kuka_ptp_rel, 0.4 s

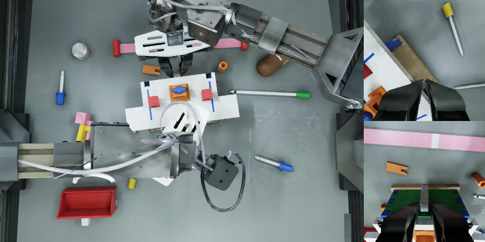R joints -28 41 -32 15 88 55, 181 12 80, -29 -1 -96, 11 -99 -2, 13. L joints 1 21 -5 9 70 27, 38 7 114, 14 -8 -99, -85 49 -16, 0. Camera 24 -4 714, 7 0 -100, 0 -100 -1

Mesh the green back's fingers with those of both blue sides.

R: PTP_REL {A1 0.06, A2 0.09, A3 -0.24, A4 0.06, A5 0.28, A6 -0.05}
R: GRIP(0.0)
L: PTP_REL {A1 0.92, A2 1.39, A3 0.77, A4 -0.13, A5 -1.58, A6 0.27}
